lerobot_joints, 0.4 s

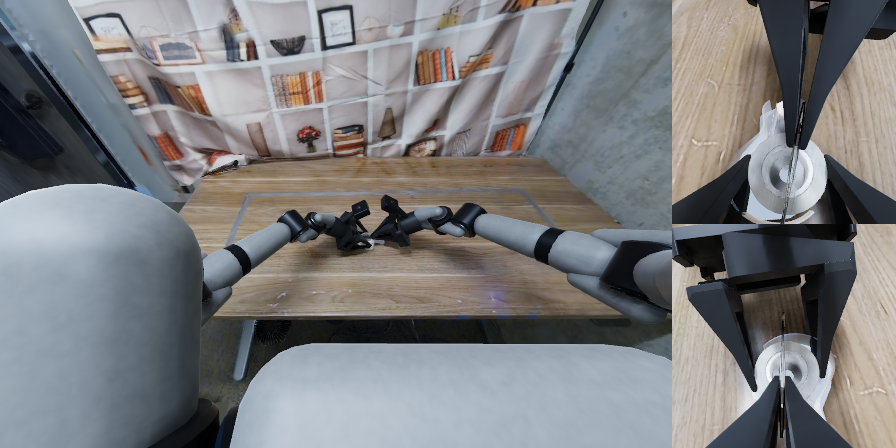R joints -35 40 -52 -80 24 -3 -51, 528 -53 37, 8 82 -57, 100 -9 0, 4. L joints -26 28 -43 -83 11 7 -49, 533 -29 17, 9 -82 -56, -99 -10 -1, 47. Torso joints 709. Base. Camera 65 58 560, 70 1 -71, 0 -100 0
{"right_j1.pos": -35.3, "right_j2.pos": 39.9, "right_j3.pos": -52.0, "right_j4.pos": -79.8, "right_j5.pos": 24.1, "right_j6.pos": -3.0, "right_j7.pos": -50.5, "right_grip.pos": 4, "left_j1.pos": -25.6, "left_j2.pos": 27.5, "left_j3.pos": -42.9, "left_j4.pos": -82.9, "left_j5.pos": 10.6, "left_j6.pos": 7.1, "left_j7.pos": -49.1, "left_grip.pos": 52, "t1.pos": 708.6, "forward.pos": 0.0, "left.pos": 0.0, "turn_left.pos": 0.0}

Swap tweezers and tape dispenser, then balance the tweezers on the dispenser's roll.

{"right_j1.pos": -34.7, "right_j2.pos": 38.8, "right_j3.pos": -51.4, "right_j4.pos": -78.3, "right_j5.pos": 23.3, "right_j6.pos": -4.0, "right_j7.pos": -50.5, "right_grip.pos": 0, "left_j1.pos": -25.6, "left_j2.pos": 27.7, "left_j3.pos": -43.1, "left_j4.pos": -83.0, "left_j5.pos": 10.7, "left_j6.pos": 7.5, "left_j7.pos": -49.1, "left_grip.pos": 3, "t1.pos": 708.6, "forward.pos": 0.0, "left.pos": 0.0, "turn_left.pos": 0.0}
